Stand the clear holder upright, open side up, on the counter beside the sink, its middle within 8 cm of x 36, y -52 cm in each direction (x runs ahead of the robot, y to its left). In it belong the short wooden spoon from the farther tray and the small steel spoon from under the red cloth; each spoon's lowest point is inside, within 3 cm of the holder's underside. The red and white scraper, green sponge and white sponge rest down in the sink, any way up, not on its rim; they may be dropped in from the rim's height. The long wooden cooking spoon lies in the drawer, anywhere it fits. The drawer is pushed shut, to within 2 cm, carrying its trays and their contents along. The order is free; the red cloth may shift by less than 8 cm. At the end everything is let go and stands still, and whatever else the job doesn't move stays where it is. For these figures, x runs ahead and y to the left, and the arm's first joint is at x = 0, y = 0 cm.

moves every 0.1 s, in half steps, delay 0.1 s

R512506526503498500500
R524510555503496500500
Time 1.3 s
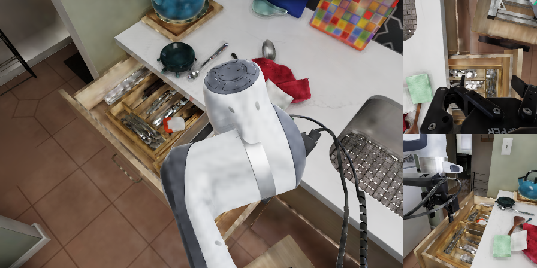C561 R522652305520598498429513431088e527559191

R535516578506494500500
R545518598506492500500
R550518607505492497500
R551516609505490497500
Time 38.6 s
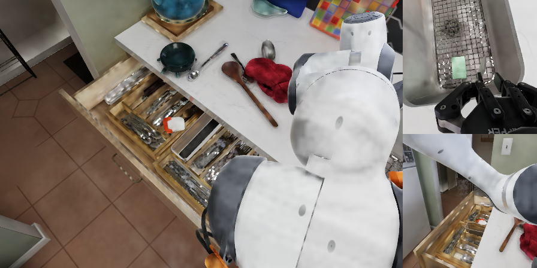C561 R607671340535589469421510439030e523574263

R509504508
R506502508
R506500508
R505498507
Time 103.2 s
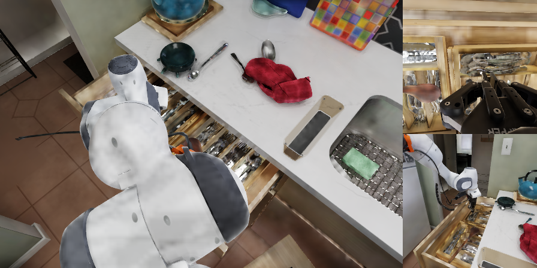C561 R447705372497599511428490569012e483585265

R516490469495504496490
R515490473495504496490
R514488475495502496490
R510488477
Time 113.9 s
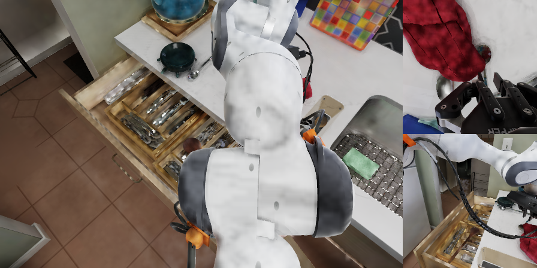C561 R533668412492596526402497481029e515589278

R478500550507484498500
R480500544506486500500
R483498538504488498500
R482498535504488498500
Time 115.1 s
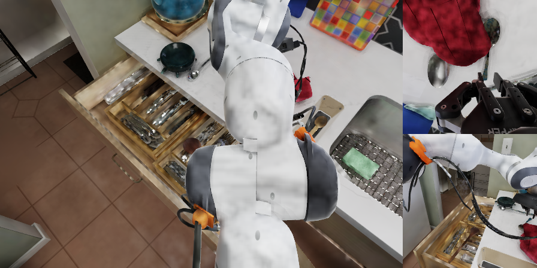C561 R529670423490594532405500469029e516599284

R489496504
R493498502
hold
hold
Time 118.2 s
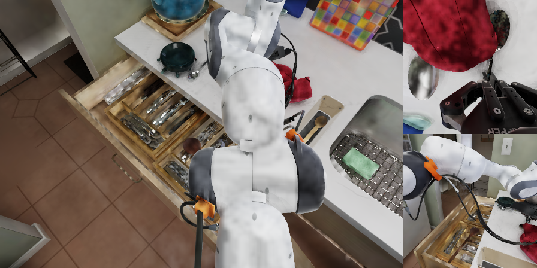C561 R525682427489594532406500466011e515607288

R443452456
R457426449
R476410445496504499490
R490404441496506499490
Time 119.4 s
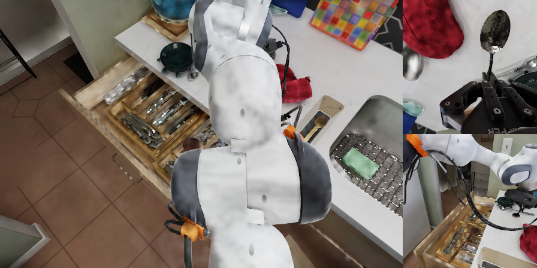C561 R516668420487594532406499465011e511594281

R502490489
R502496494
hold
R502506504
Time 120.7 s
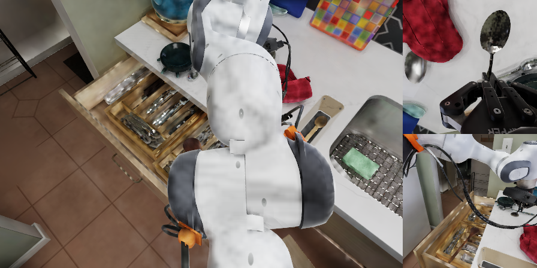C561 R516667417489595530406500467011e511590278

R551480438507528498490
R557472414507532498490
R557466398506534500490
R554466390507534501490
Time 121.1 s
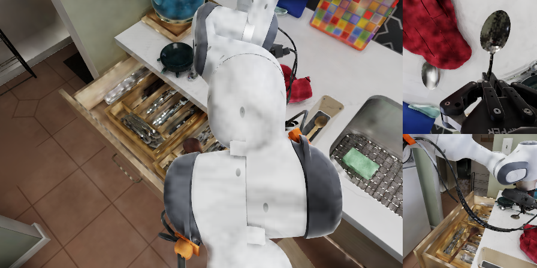C561 R525665413496594535402503481011e510584273

R553468384507534501490
R552472383507536501490
R549474383506536502490
R549476386507536504490
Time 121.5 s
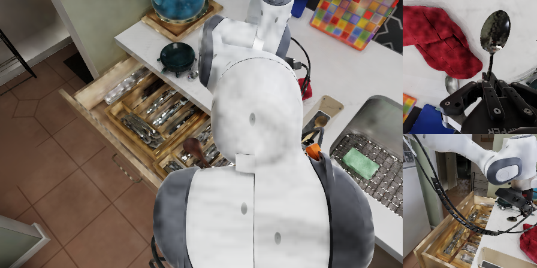C561 R534661401504592538400504499011e510574263

R552476389509536502490
R552478392509536502490
R553480394509536502490
R551482396510536504490
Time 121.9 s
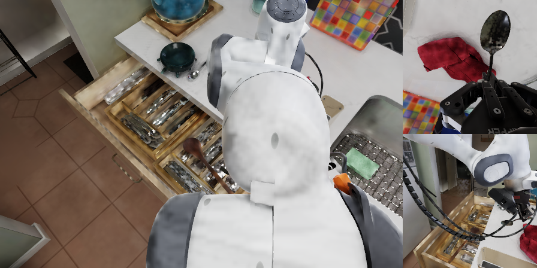C561 R543658390511591540401505516011e511567254

R556484400510536504490
R556488403510534504490
R556490406509532505490
R558494410509532505490
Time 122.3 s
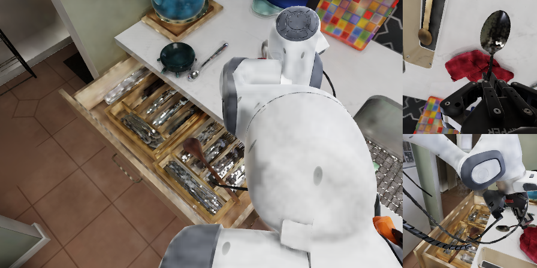C561 R555656377521589540407506536011e514562243

R561496415509532505490
R563498419510532504490
R564502423510532504490
R566504425510532504490
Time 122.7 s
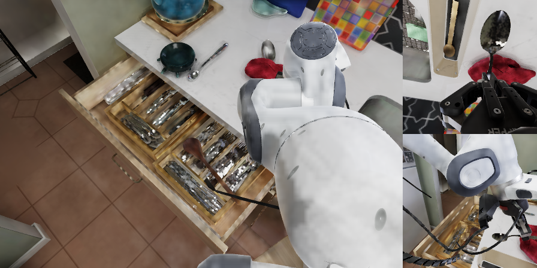C561 R565655368527588539413505550011e517560237

R567506426510532504490
R562526435510528504490
R553542443510524504490
R540550455507520504490
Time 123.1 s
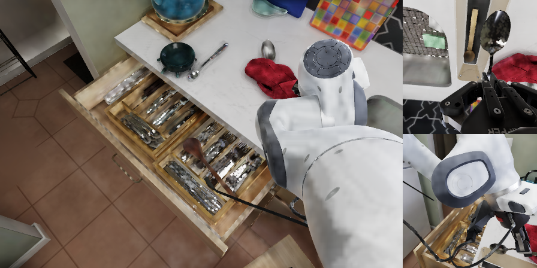C561 R576658358534586537423503564011e520559233

R522554469506512502490
R512550484504506501490
R507548492
R505542497
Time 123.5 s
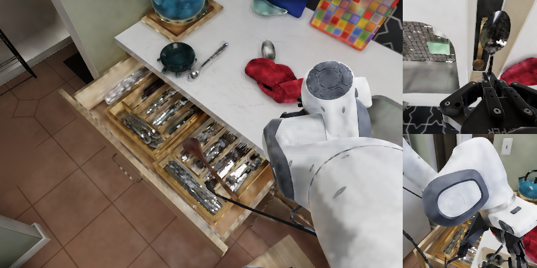C561 R578665355535586537426501568011e521559234

R507530495
R508526497
R510522495
R508522494
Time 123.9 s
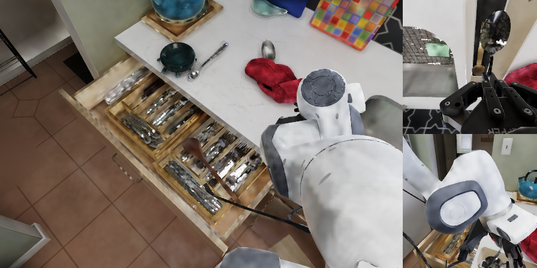C561 R578669355536586537426501568011e520560237

R508520494
R508520494
R507522495
R507518495503502503514
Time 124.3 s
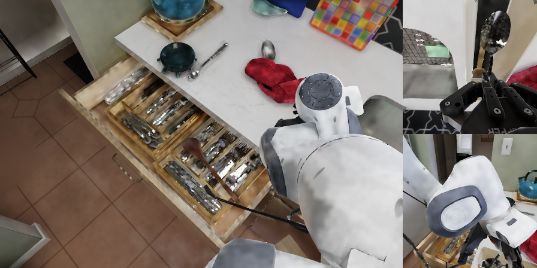C561 R578671355536586537426502568011e519560238

R507512495503502503509
R507508495503502503509
R505506494
R505506494
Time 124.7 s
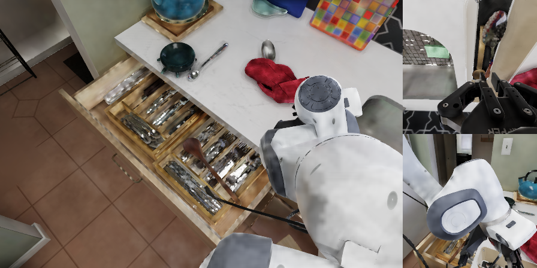C561 R578672355536586537426502568020e519561239

R505506494
R505506494
R501504496
hold
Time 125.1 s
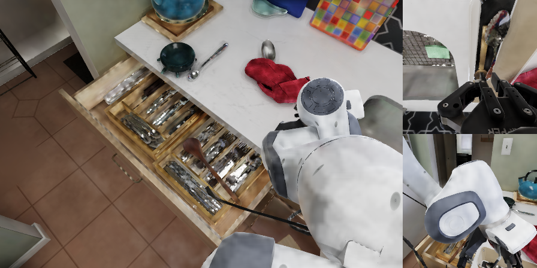C561 R580672354536585538427500569020e519561239

R496502502
R496500502
hold
hold
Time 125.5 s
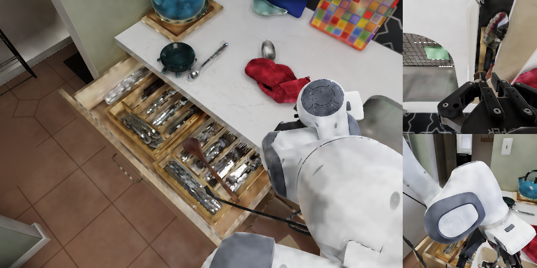C561 R579673355535586538427500569020e519561239

hold
hold
hold
hold
hold
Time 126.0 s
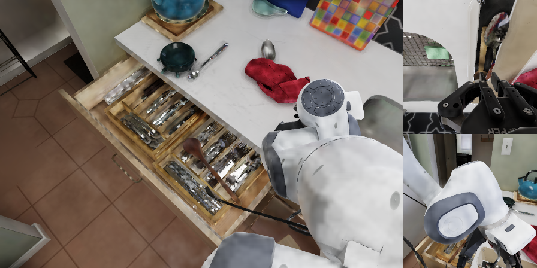C561 R579673354535586538427500568020e520560238

R485460484
R471422469
R446410458
R426408448
R418426444
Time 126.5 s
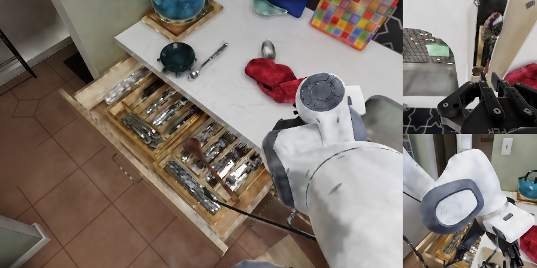C561 R576665353536585538426501567020e521559232

R409458447
R402486451
R401504456
R400512460
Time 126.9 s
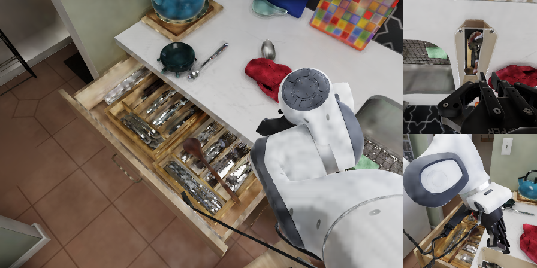C561 R561659348534586539426499567020e523557218

R403512463
R407510464
R410508463
R412508460
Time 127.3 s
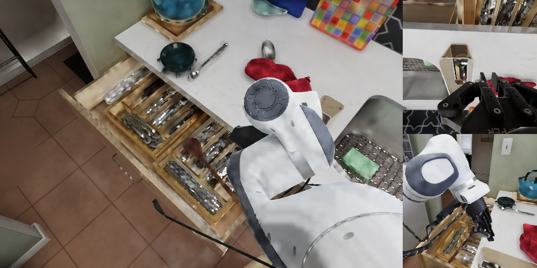C561 R548661345533586538425499567020e522556215

R414508459
R415510457500506497500
R415510457501506496500
R418510457501506496500
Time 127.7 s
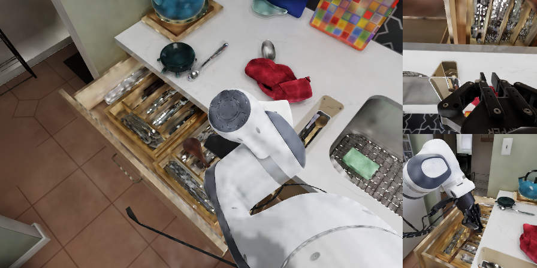C561 R533664341533586538426499567020e521556212

R418512457504504495500
R419512456504504495500
R422514453505506494500
R422514453505506494493
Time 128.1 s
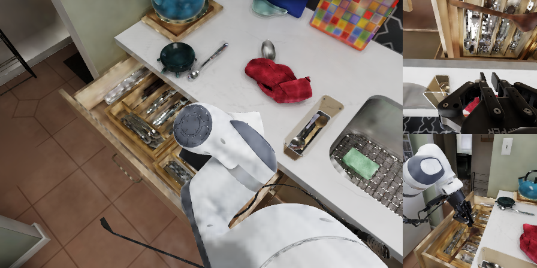C561 R518668335533586538425499567020e519556210

R422514453505506494493
R423512454505504494495
R425512455505504494500
R426512457505506494500
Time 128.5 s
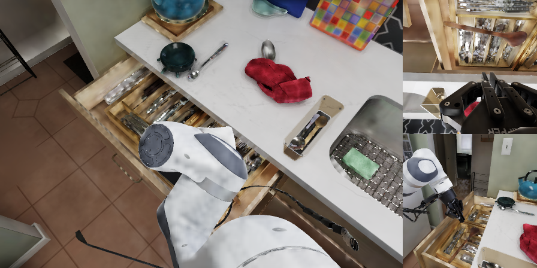C561 R504671329534586538425500567013e518556210

R428512458505506494500
R425514458505506494495
R424516460505506494495
R424520460505506494500
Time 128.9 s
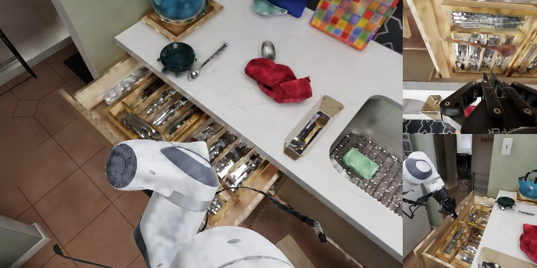C561 R491674323535585540425500566008e516556210

R421522460504506495500
R419524461504506495500
R418524463504508495500
R418522466504508495495
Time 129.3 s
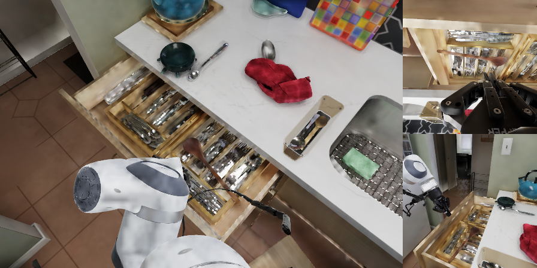C561 R480677318536584541425500566008e513556211

R414520470504508495495
R413520472505508497500
R415524473505508497500
R416532474504508495500
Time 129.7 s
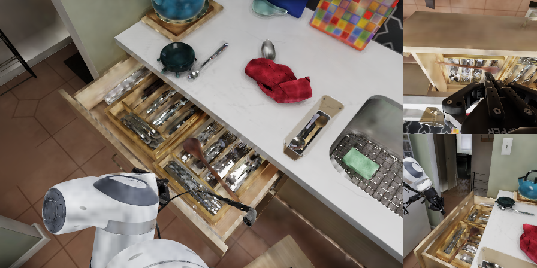C561 R466681311536583542425500566003e508556215

R419536474504508495500
R437554484504508495490
R454572492503508497497
R469584499503508497497
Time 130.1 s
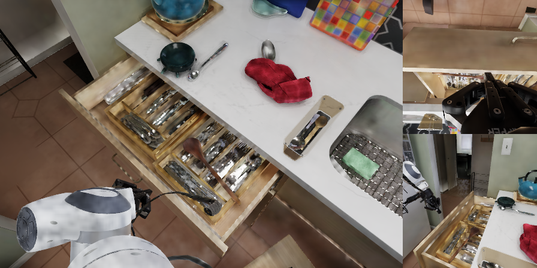C561 R457687306537583541425500566001e503557220

R487582518505506497500
R495572527507504498500
R501560533508502499500
R504546535507502501500
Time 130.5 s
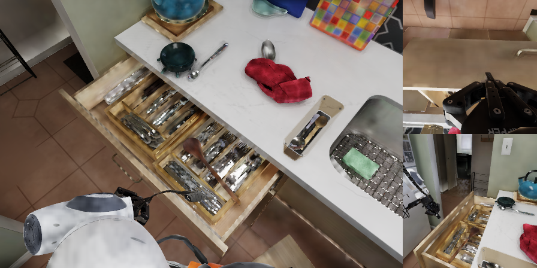C561 R456700305539583539427503568000e496560230

R504532532507502501500
R507518535507502501500
R508508536507502501500
R510502538509502502500
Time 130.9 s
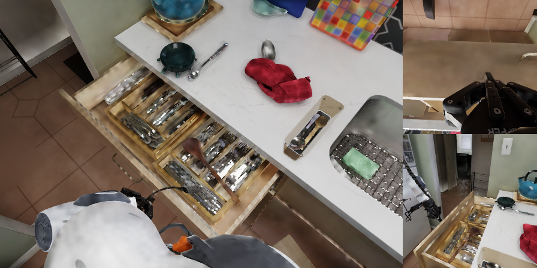C561 R457705307540583539427503568000e494562234

R509500535509500502500
R511500533509500502500
R511500533507500501500
R509500529507502501500
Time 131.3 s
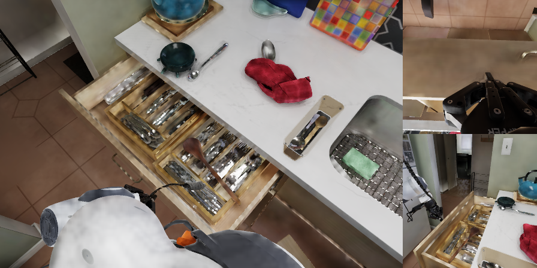C561 R458705309539583539427502568000e494562235

R508498528507502501500
R505498525507500501500
R503498524507500501500
R501498523507500501500
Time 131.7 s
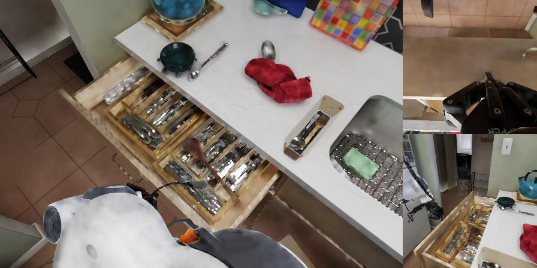C561 R459705310539583539427502568000e494562236

R501498520507500501500
R501498520507500501500
R501498520507500501500
R501498517
R498500511
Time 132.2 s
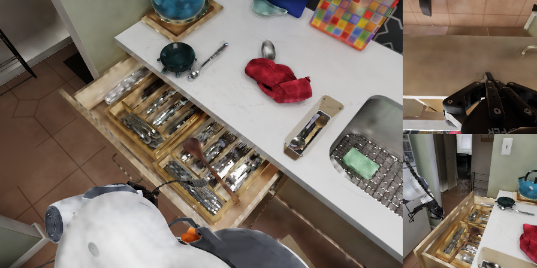C561 R460705312539582541427501568000e494562236

R498500506
R499498504
R500498503
hold
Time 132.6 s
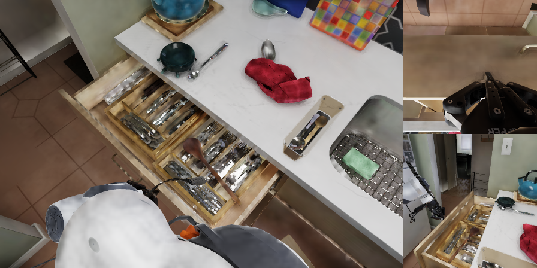C561 R459705313539582542427500569000e494562237

R503498500
R503498500
R503498500
R503498500
R503498500
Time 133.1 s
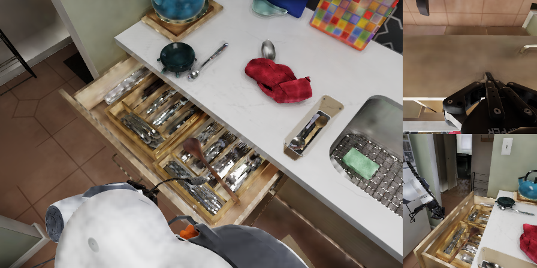C561 R459705313539582542427500568000e494562237

R503498500
R509498508
R515498513
R520498517
R523498523
R526498525
R527498527
R529496528
R533496529
R535496530
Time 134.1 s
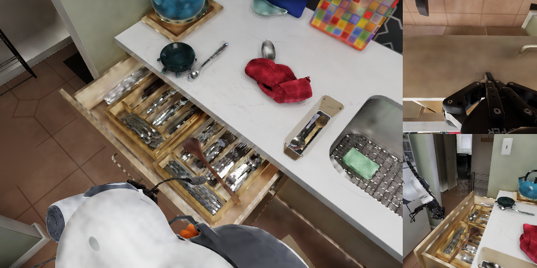C561 R459705313538582542427499568000e494562237

R538496533
R539496537
R542496540
R547496544
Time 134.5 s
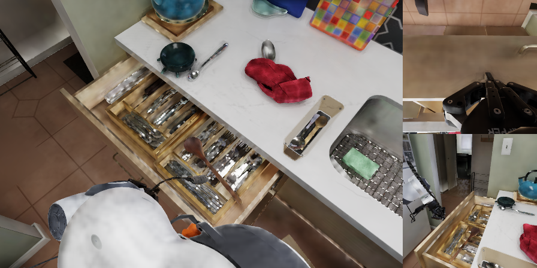C561 R460705314538582542427499568000e494562237

R551496548
R556496554
R562496560
R571496568
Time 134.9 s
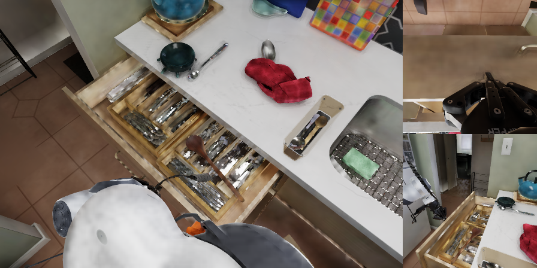C561 R462705316537582542427498568000e495563238

R577496576
R588496585
R596496594498500493500
R605496605498500493500
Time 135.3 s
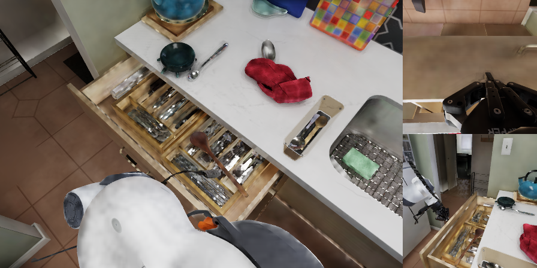C561 R466705321536583542427497568000e496563239

R614496613499502492500
R602496600499502492500
R605496605499502492500
R609496609499502492500
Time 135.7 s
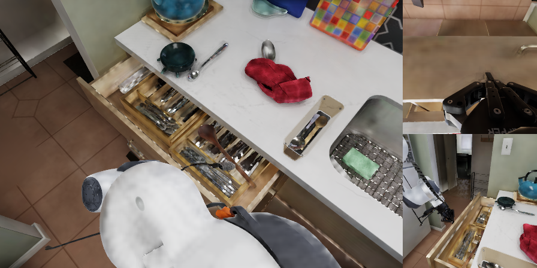C561 R473705328536583542427498568000e497563242

R612496612500502494500
R617496618500500494500
R600496601500500494500
R603496604501500493500
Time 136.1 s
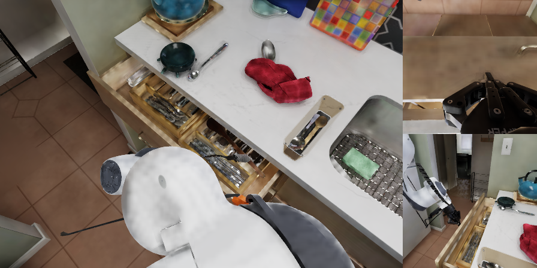C561 R482705338536583542427498568000e499565246

R605496605501502493500
R609494609501502493500
R614494616500500494500
R599494600500500494500
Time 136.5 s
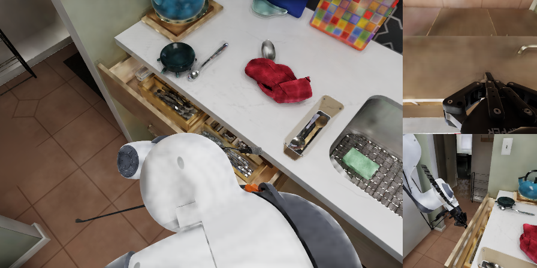C561 R490705347537583542427498568000e500567250

R602494602501500493500
R585496585501502493500
R584494584
R581494581
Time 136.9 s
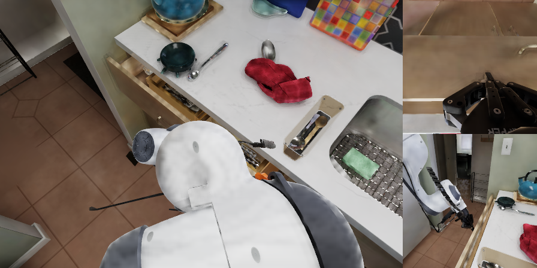C561 R498706355538583542427499568000e501569254

R577494578
R576494574
R570494569
R565494565
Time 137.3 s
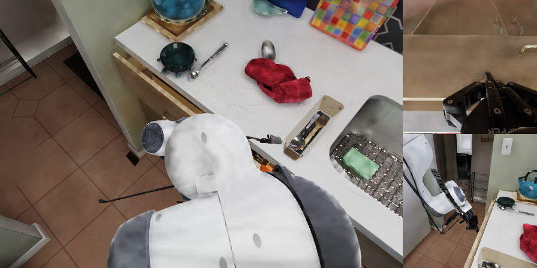C561 R502706359539582542427500568000e502570256

R561494558
R553494552
R549494548
R547494546
